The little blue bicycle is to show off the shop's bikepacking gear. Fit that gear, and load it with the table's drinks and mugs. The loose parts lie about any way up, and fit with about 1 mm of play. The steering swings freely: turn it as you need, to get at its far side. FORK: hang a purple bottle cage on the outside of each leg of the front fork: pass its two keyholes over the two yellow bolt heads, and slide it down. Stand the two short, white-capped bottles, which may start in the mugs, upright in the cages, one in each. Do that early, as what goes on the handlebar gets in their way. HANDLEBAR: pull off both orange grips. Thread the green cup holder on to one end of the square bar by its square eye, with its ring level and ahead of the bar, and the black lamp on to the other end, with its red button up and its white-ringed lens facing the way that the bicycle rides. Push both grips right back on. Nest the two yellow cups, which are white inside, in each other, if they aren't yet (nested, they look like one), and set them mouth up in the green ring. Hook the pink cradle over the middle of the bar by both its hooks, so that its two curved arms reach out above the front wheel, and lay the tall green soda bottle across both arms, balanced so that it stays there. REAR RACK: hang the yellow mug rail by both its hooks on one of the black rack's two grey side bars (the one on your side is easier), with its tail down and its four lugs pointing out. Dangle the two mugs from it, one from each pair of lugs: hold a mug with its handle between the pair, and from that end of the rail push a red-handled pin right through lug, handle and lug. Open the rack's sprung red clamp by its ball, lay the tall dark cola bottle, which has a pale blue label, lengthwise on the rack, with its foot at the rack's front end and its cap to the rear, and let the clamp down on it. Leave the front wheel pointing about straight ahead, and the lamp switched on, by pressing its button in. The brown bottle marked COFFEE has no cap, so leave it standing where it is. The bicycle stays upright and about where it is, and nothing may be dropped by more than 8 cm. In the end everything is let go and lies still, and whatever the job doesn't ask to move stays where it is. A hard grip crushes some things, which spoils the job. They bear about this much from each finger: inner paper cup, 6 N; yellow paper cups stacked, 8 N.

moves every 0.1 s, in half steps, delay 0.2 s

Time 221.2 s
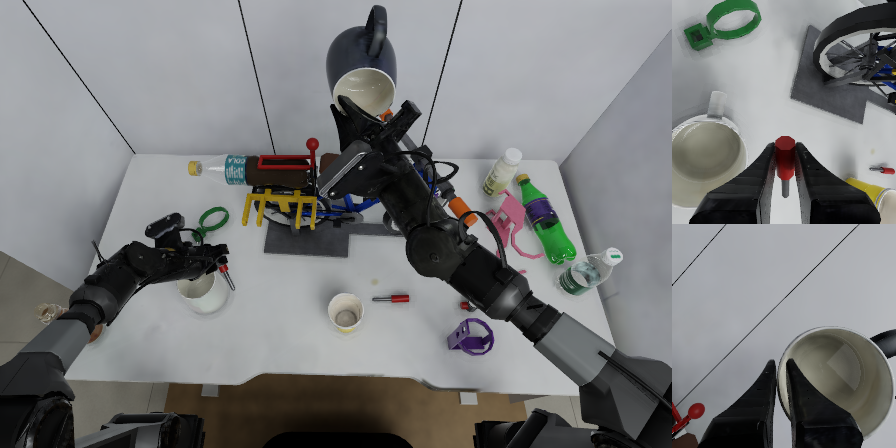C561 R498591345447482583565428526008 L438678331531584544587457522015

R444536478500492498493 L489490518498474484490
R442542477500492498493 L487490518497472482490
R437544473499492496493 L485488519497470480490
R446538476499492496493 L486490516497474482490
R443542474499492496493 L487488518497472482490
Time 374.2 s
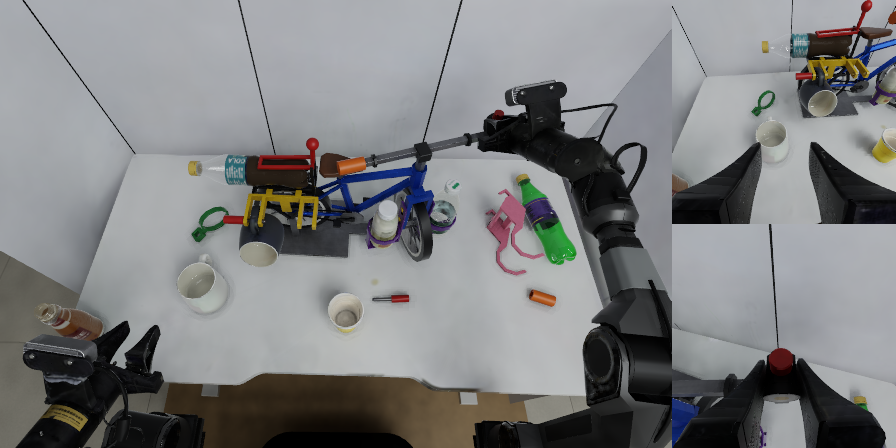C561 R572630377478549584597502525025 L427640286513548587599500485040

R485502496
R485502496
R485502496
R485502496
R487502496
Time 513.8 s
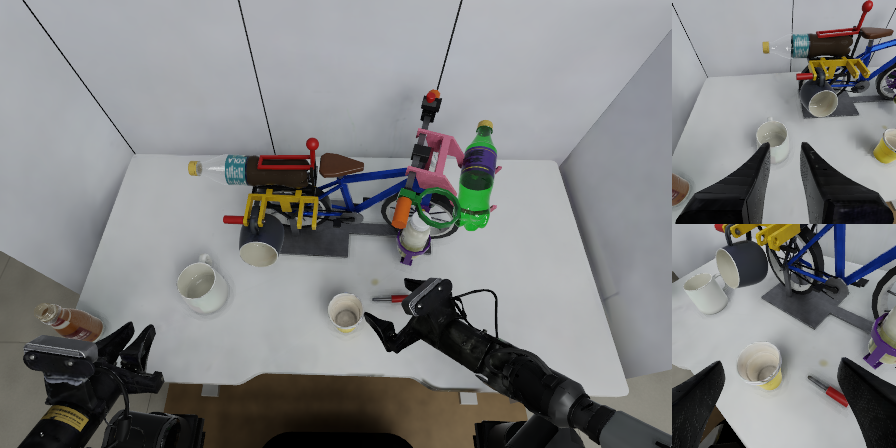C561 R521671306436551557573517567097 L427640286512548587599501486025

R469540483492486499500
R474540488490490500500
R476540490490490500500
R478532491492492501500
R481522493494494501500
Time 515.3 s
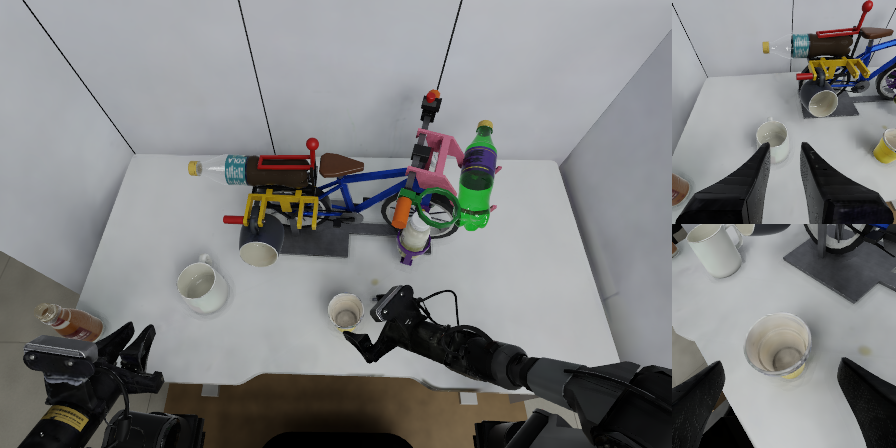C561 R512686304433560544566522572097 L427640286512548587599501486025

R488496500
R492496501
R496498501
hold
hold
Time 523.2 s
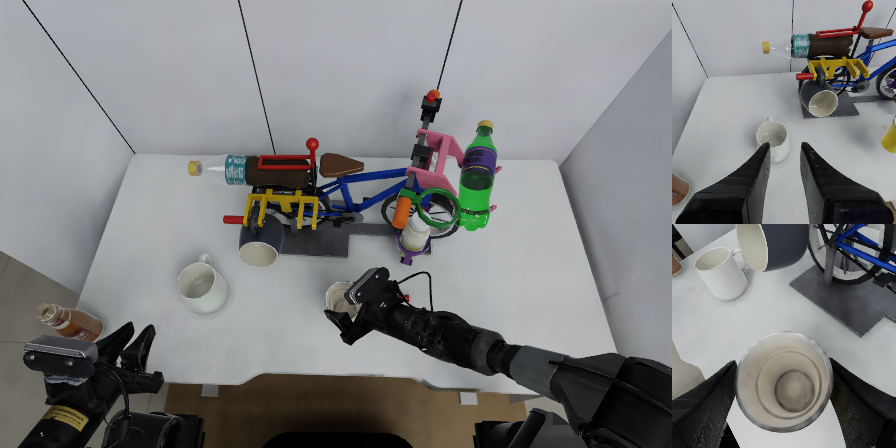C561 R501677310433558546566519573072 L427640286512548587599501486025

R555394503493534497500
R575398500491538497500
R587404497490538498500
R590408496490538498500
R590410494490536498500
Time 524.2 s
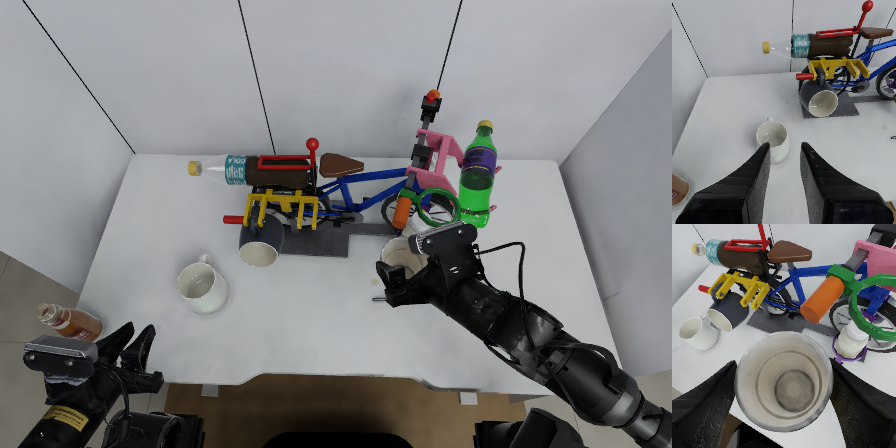C561 R527630312459560569591521536072 L427640286512548587599501486025

R532422525507512503500
R528432534505512503500
R523442545504514501500
R521456557502518502500
R523466569500520502500
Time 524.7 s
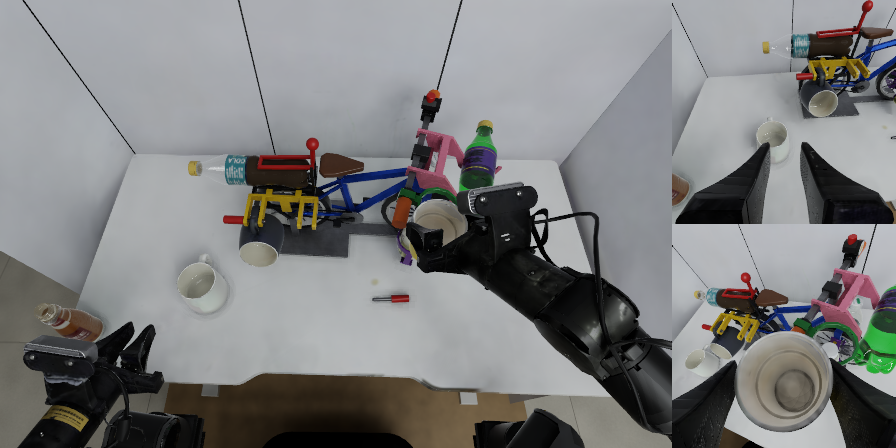C561 R535610317463552577593524529072 L427640286512548587599501486025

R528486577498524500500
R530500576494526501500
R523506555494518501500
R522518547494516501500
R521528541496514499500
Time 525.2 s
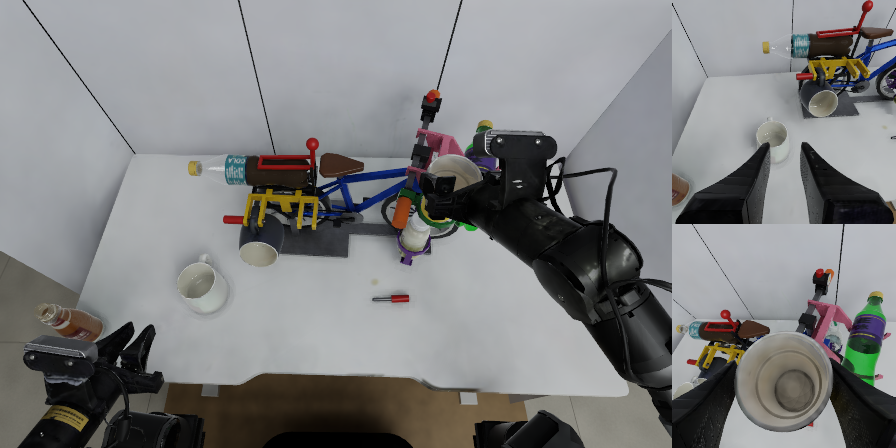C561 R540605330474552581596525514072 L427640286512548587599501486025

R516530540496514499500
R514528536496512501500
R511526529496510499500
R505528521498506498500
R502530516
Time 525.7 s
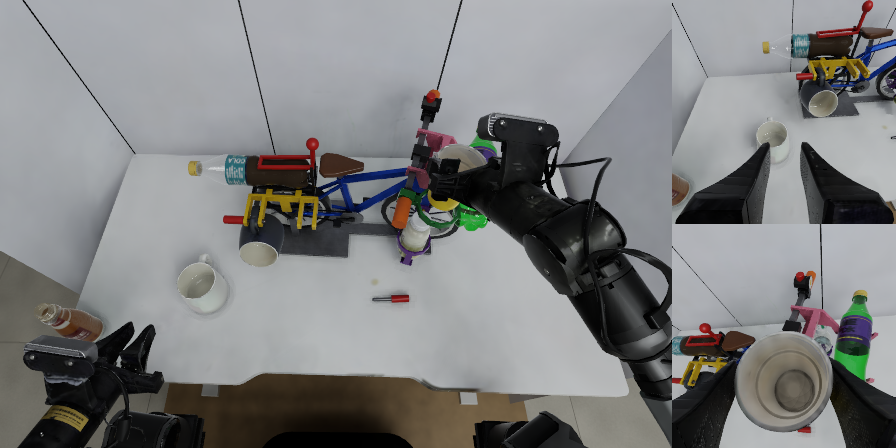C561 R544608335481554582596527505072 L427640286512548587599501486025

R500532514
R500532512
R500530510
R502526510
R501518508
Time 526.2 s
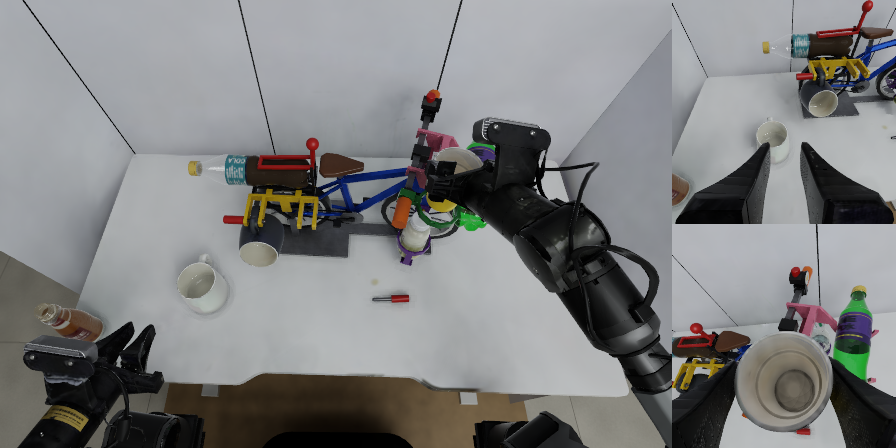C561 R543612336482554582597526504072 L427640286512548587599501486025

R501512506
R503508506
R503508506
R503508506
R501508506
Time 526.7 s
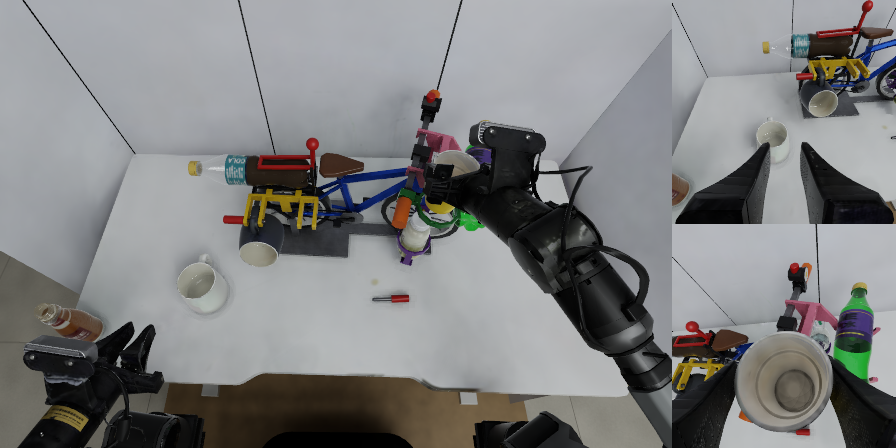C561 R543614337482555582597526504072 L427640286512548587599501486025

R501506504
R501506504
R500504502
R500504502
hold
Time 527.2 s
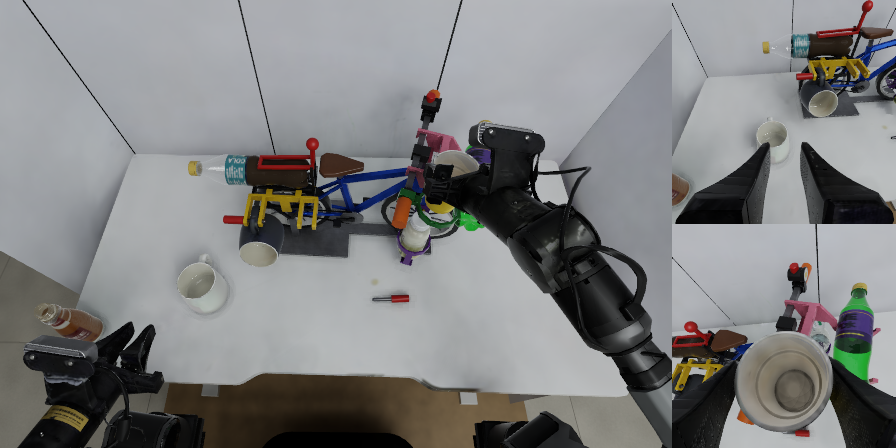C561 R544614337483554582597525504072 L427640286512548587599501486025

hold
R500508502
R500514500
R502516500
R502516500
R502508500
R500506500
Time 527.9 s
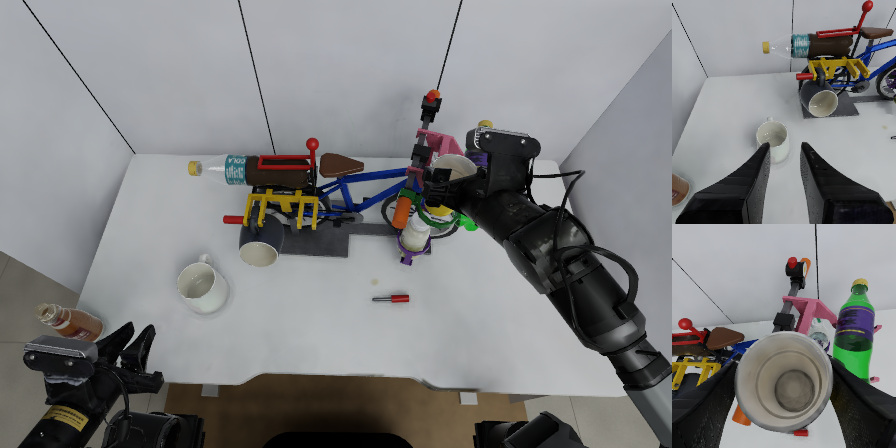C561 R544618338483555582597525503072 L427640286512548587599501486025

R500506498
R502504498
R499506496
R499506496
R501502496
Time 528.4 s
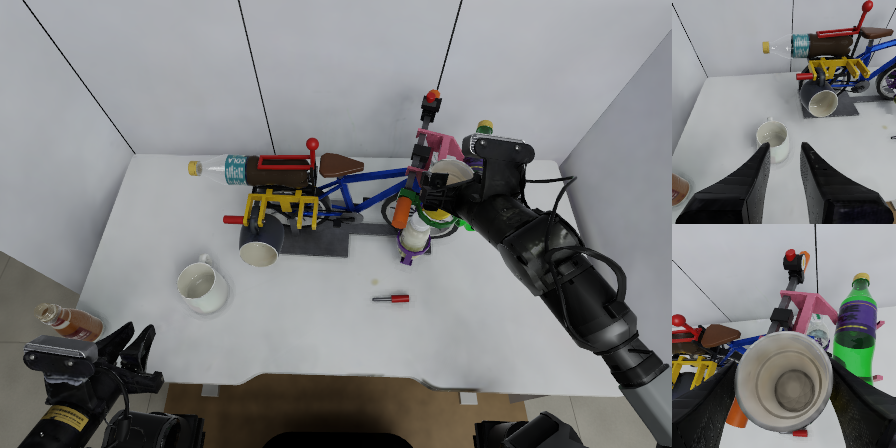C561 R544621338483556581597525503072 L427640286512548587599501486025

R499502496
R499504496
R499502496
R499502496
R499504496
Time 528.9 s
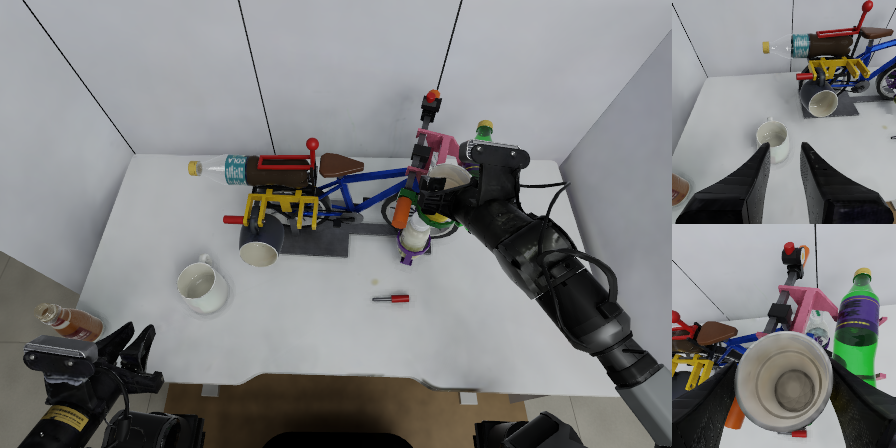C561 R544624338484556581597524503072 L427640286512548587599501486025

R499502494
R499504494
R499504496
R497502496
R497502496
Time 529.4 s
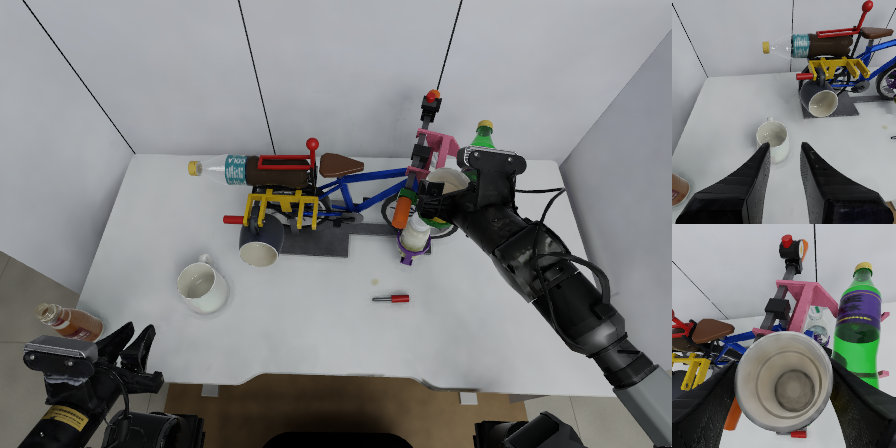C561 R544626338484556581597524503072 L427640286512548587599501486025

R497504496
R497504494
R497506494
R499506496
R499504496
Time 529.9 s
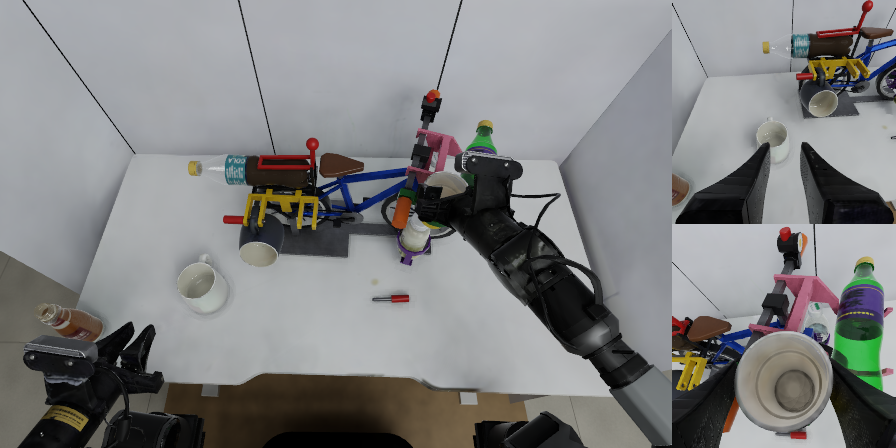C561 R544629338484556582597525502072 L427640286512548587599501486025

R497504496
R497506496
R497506496
R497504496
R499504496
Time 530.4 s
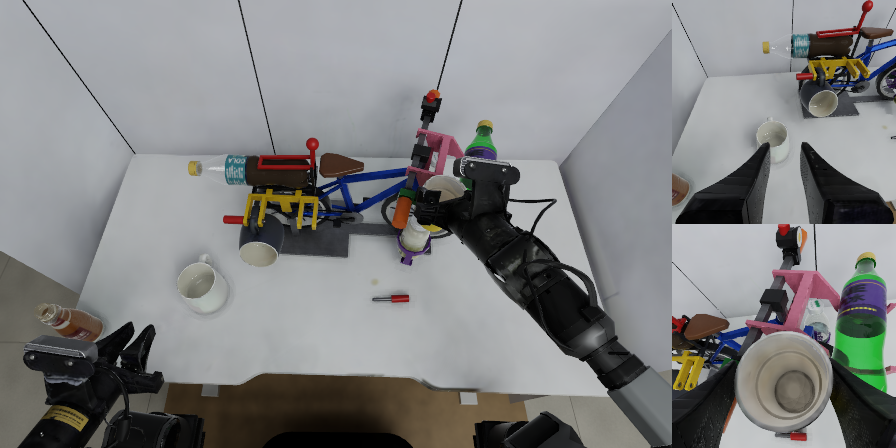C561 R544631338484554582597525503072 L427640286512548587599501486025

R499504496
R499504494
R497504494
R499504494
R499504496
R499502496
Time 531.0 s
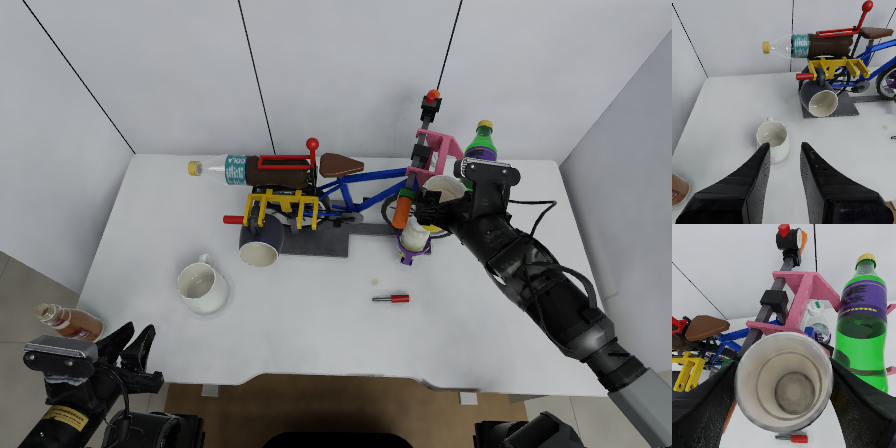C561 R544631338483554583597526503072 L427640286512548587599501486025

hold
hold
R500502498498500498524
R500502498498500498524
R500498500500500500512
hold
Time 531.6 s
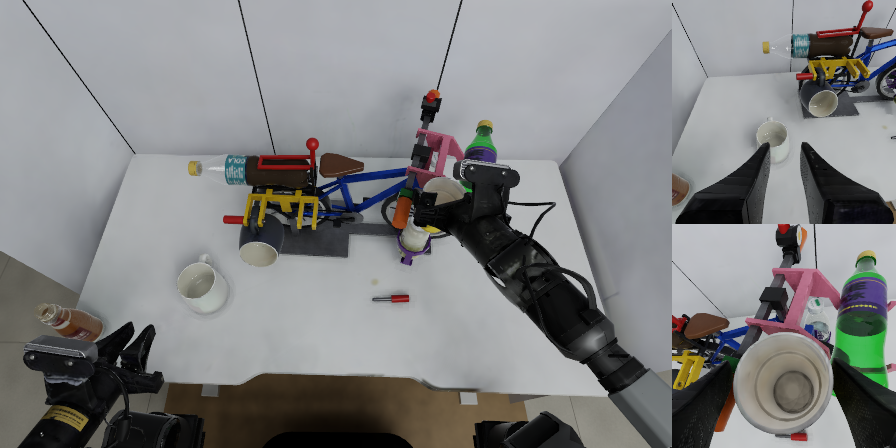C561 R544632338484555582597525502095 L427640286512548587599501486025

R498496502
hold
R503484483
R507472467
R510460450
R513456441
R510468460
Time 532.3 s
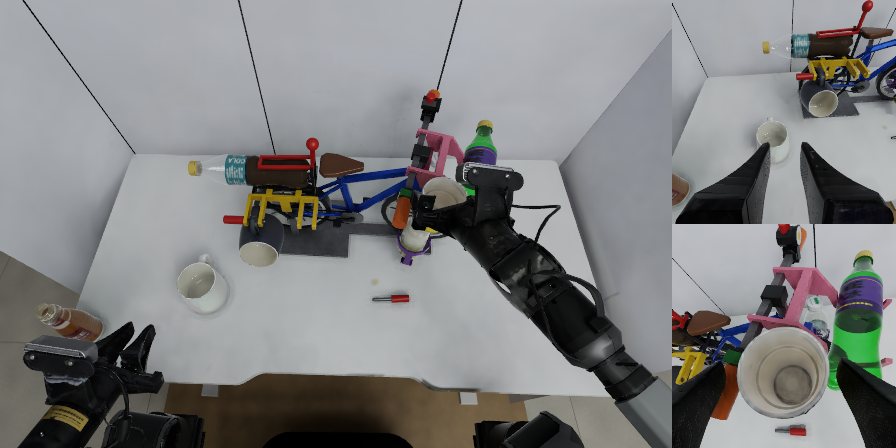C561 R544629334483555582597525503095 L427640286512548587599501486025

R507478479
R503488493
R502490498
R502488500
R502488500
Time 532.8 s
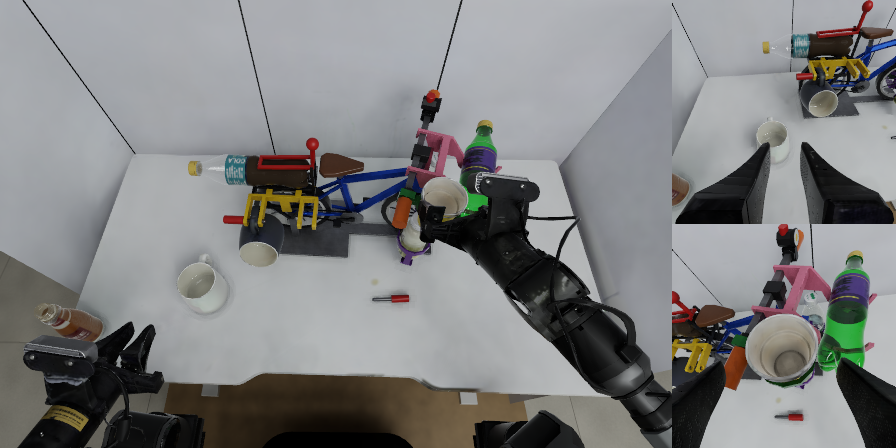C561 R545626329484555582597525503095 L427640286512548587599501486025

R502490500
R502494500
hold
hold
hold
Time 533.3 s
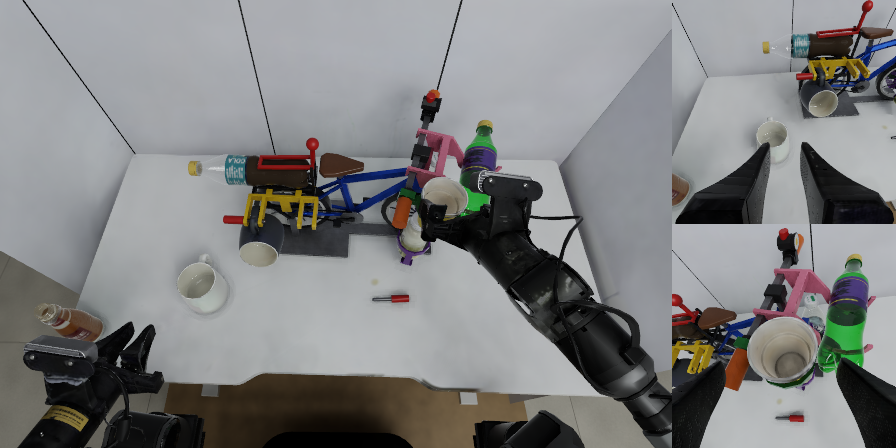C561 R545625328483555582597525503095 L427640286512548587599501486025

R514498484 L509498507494506503500
R529494467502498500500 L517494516490512504500
R540502447502496498500 L528492526486518504500
R549518436499494494500 L537492531485524504500
R541524441497494492500 L535494527486522504500
R541530441497496492500 L541492528488524504500
R543534439497496492500 L544492534489524506500
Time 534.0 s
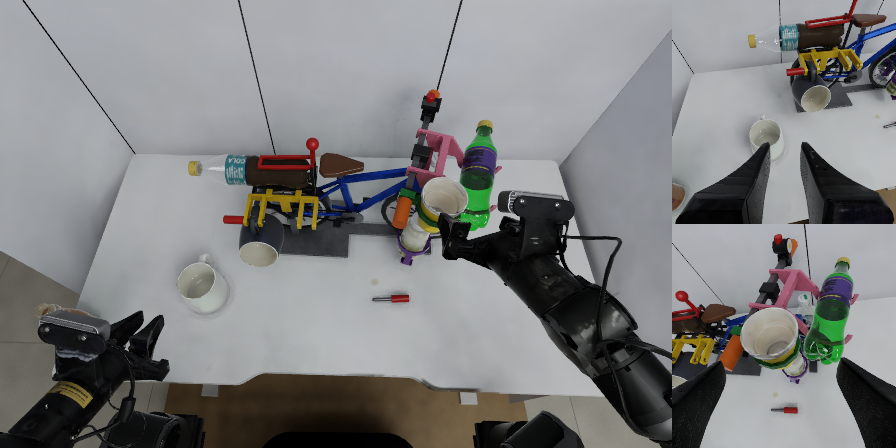C561 R553623318481552583597525506095 L431639291519557580597501475025

R548536434497496492500 L550492537489528506500
R533530454497498492500 L539492526494520503500
R531534455497498492500 L542494524494522503500
R536538448496500490500 L550494524492524503500
R543544441498500488500 L561496529490528504500
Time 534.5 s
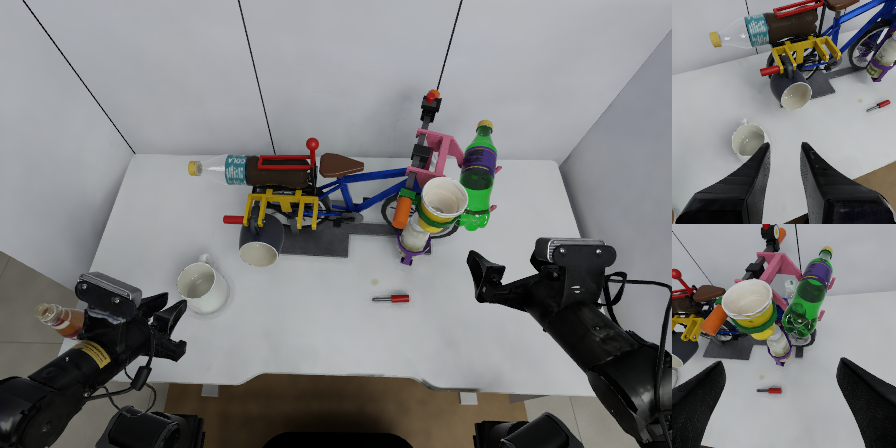C561 R561626307481552584597522508095 L439639297528565571592503461025

R542546435500500486500 L567500528490530504500
R542546435501500484500 L571504527489530506500
R535544442502502486500 L568504522491528506500
R532540444504504485500 L572512519489528506500
R524536446506502485500 L576520518485530506500
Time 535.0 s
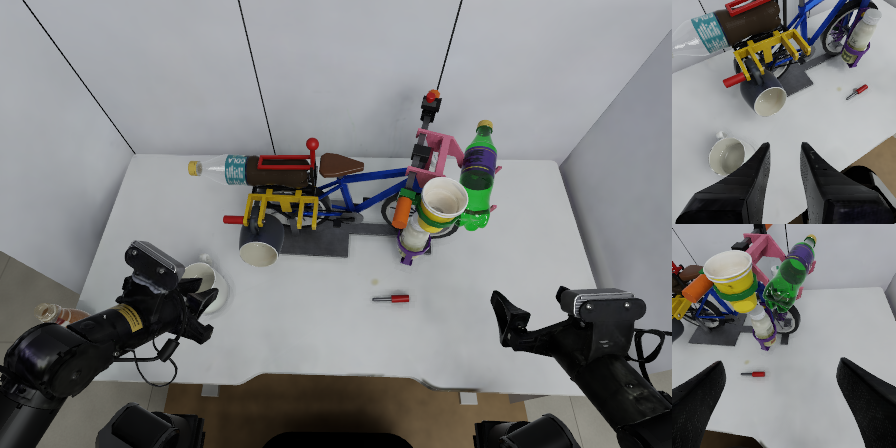C561 R571632293486550585599514508095 L451640302537573557582502443025

R513532455506500487500 L567520516487526506500
R509530464504500489500 L569526511485526506500
R506528471505502491500 L572532509483526509500
R503526477503502493500 L564528506485524508500
R500520488 L563536504483524511500
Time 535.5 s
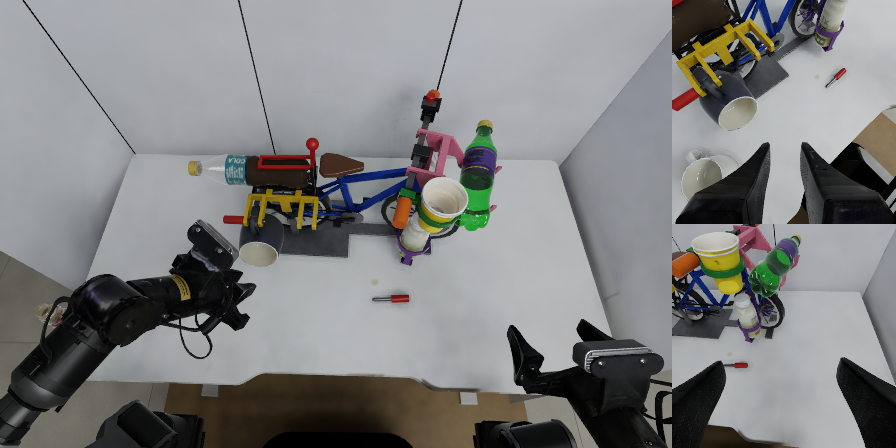C561 R574636284491545589600506507095 L464645306540581542572500430025

R499516496 L565544502482524513500
R498514500 L556540497481522511500
R498514502 L552548496480524513500
R499512504 L554552498480526515500
R499512504 L550548496482522515500
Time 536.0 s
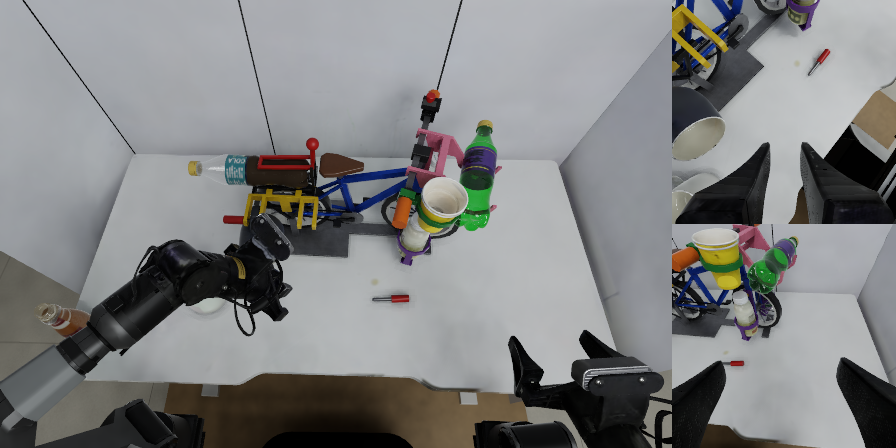C561 R574637281493544590600503506095 L477656309537590523559496420025

R498510502 L550550498484524515500
R498506502 L553554500484526515500
L547550501486526514500
L549550504488528512500
L554550508492530511500
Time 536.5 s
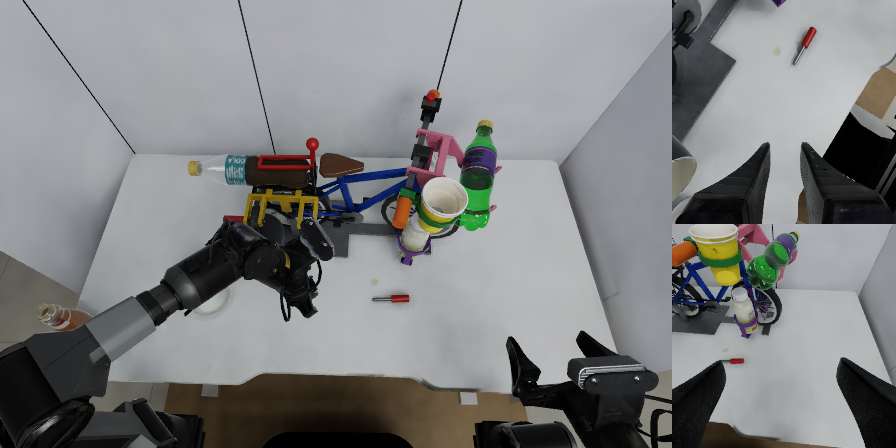C561 R574639281493545589600504506095 L488668311529596508546493412025

L554548508493530509500
L558546509497532507500
L563544514501534504500
L552536510500530502500
L554534512504530499500
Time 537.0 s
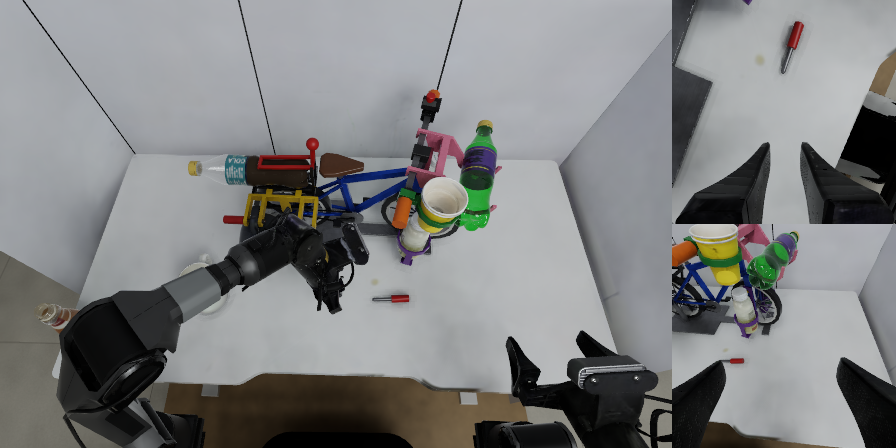C561 R574639281493545589600504506095 L500679316523597500528493404025

L561534515508530497500
L552526510508524497500
L552528508509522494500
L548528509509518493500
L546528511509518493500
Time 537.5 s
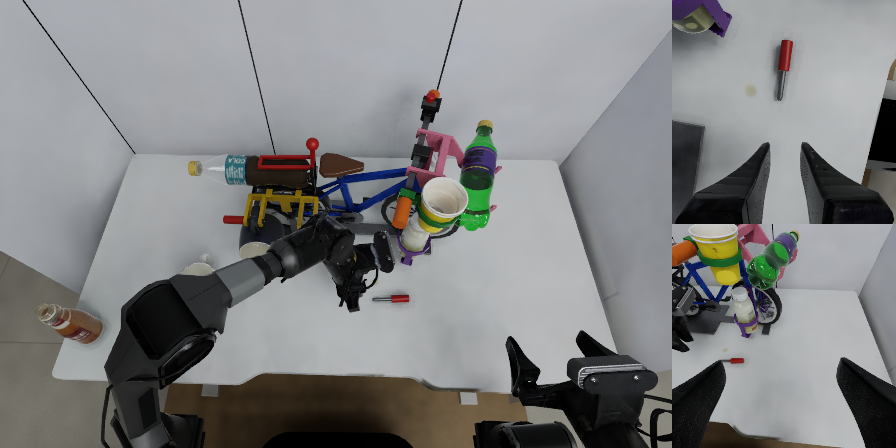C561 R574639281493545589600504506096 L511687318523597499511496401025

L540522508507516493500
L529510504505510495500
L522510499503506495500
L518510497
L516512498
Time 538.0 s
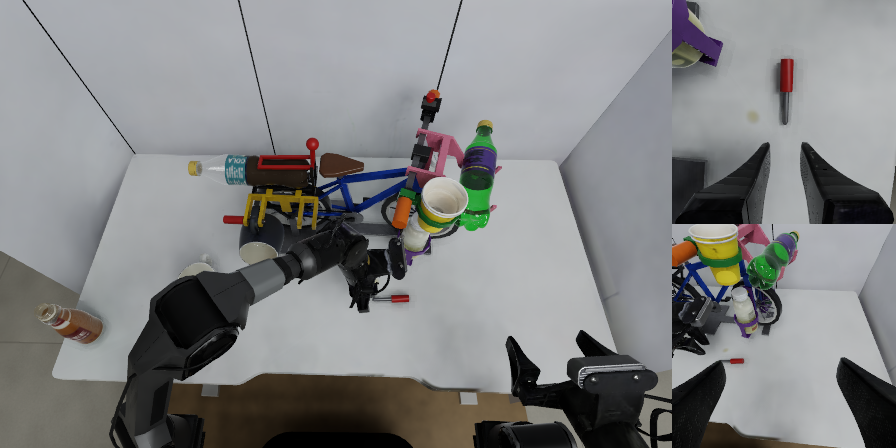C561 R574639281493545589600504506095 L517693320525597501502500400025

L514512498
L514512498
L514510498
L515510496
L514504496
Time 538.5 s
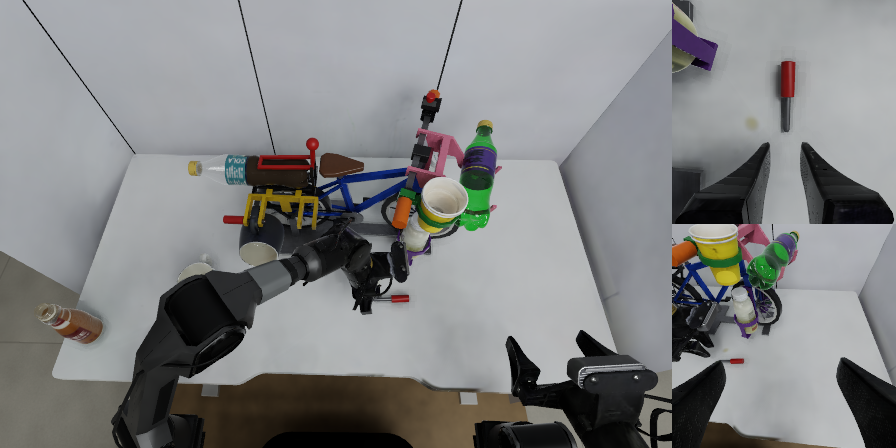C561 R574639281493545589600504506095 L518697321525597501502500400025

L512500496
L510496496
L510494496
L510492496
L507492495
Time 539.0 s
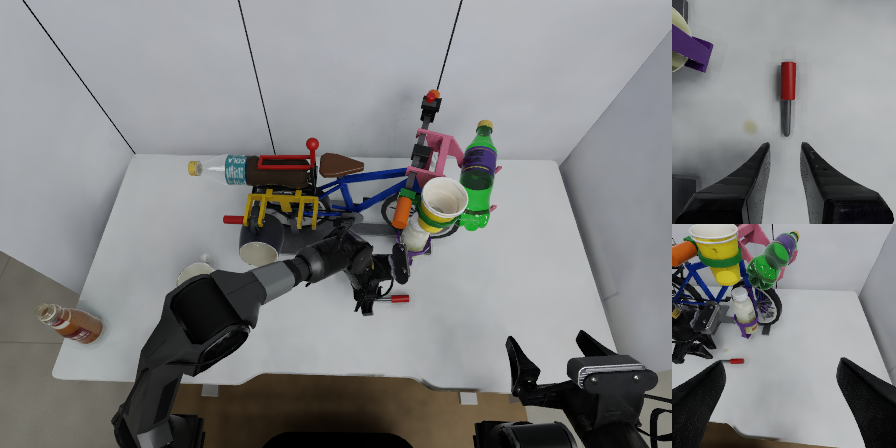C561 R574639281493545589600504506096 L519699321525597501502500400025

L507494495
L504496497
L502496500
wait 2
L504512499
L510526500500502500500
L512536500
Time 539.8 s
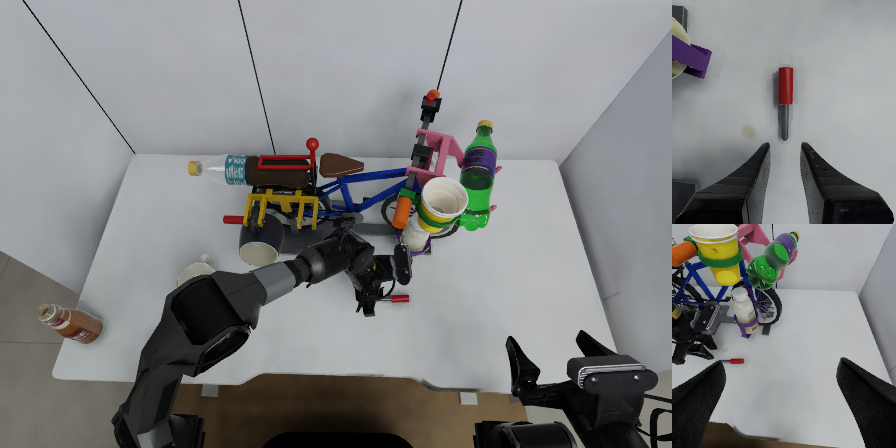C561 R574639281493545589600504506096 L520698320526596501501501400025

L510542498500504500500
L508538499
L506526499
L504524497
L502524498
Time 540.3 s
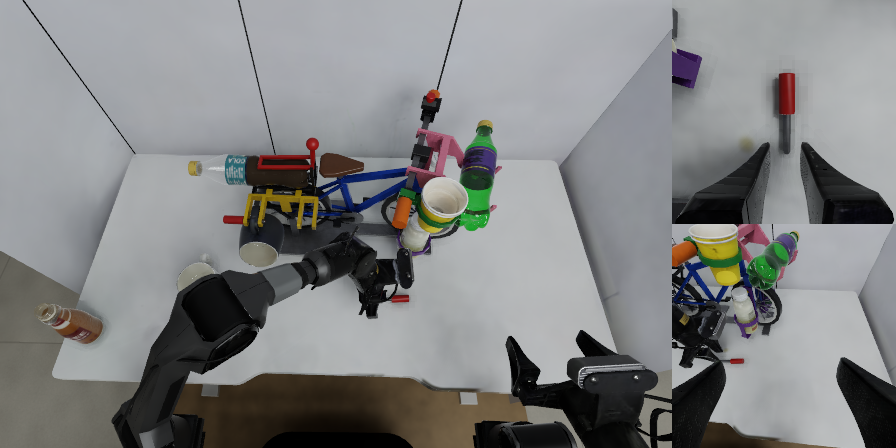C561 R574639281493545589600504506095 L522704321528596501499502400025

L502526498498502502500
L504526499
L504526499
L504518499
L502512500
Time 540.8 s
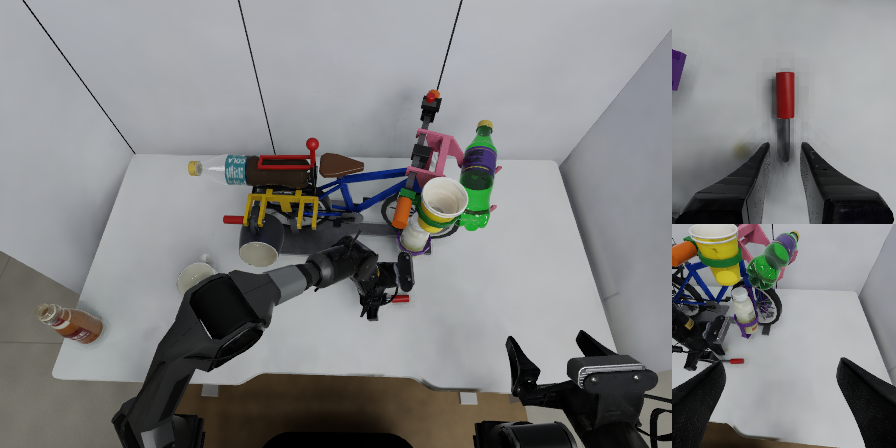C561 R574639281493545589600504506095 L522708320527596501499501400025

L502508500
L502508500
L500508500
L500506500
hold
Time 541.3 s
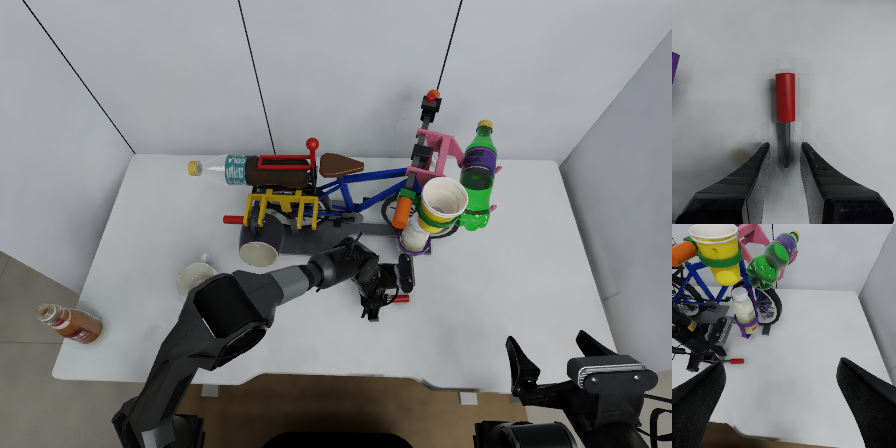C561 R574639281493545589600504506096 L523709320527596500498501400025

L500502500500502500475
L500500500500502500475
L500500500500500500489
L498504498
L498502498
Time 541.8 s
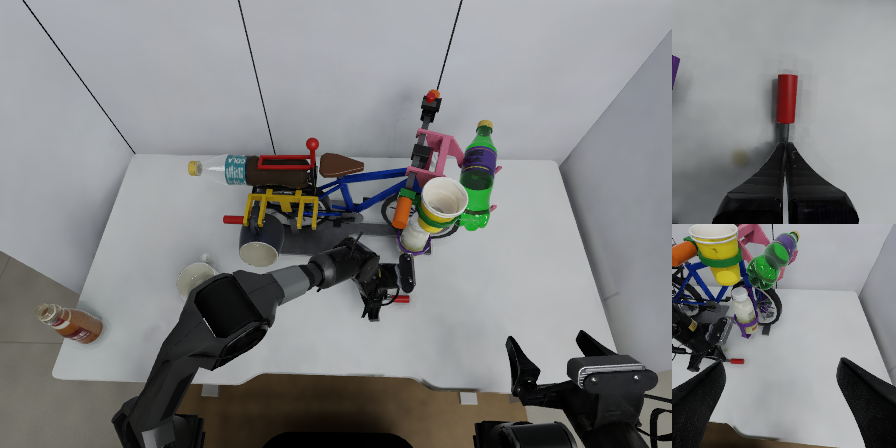C561 R574639281493545589600504506096 L523709320527596501498501400000

L498502498
L498502498
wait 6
L498502498500500500523
L498502498500500500523
L498502500500500500516
hold
hold
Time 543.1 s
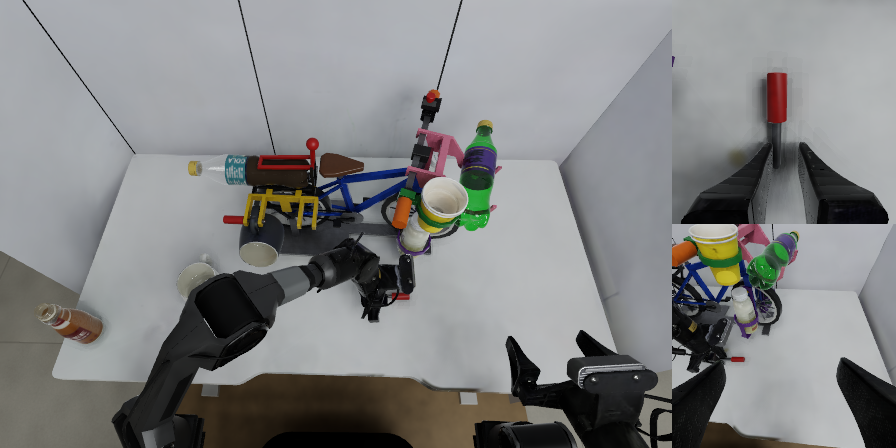C561 R574639281493545589600504506096 L523709320527596500498501400023

hold
hold
L496480503
L492462501
L484442501
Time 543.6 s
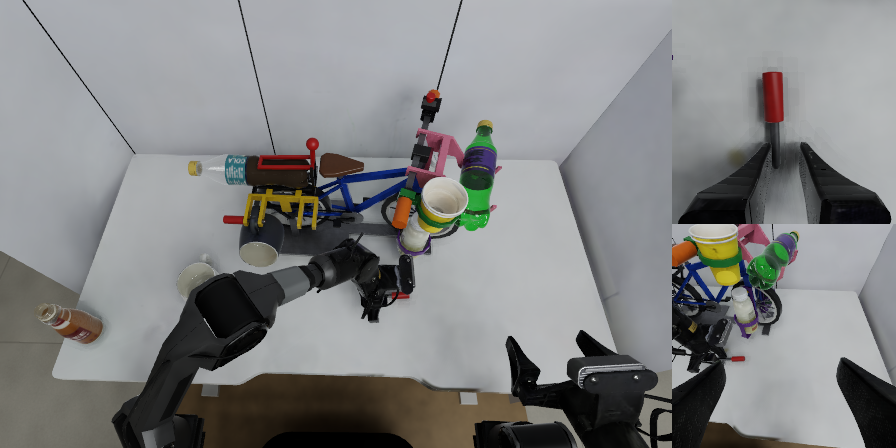C561 R574639281493545589600504506096 L523709320527596500498501400023

L480426501
L476424502
L474428502
L480450503
L488470502
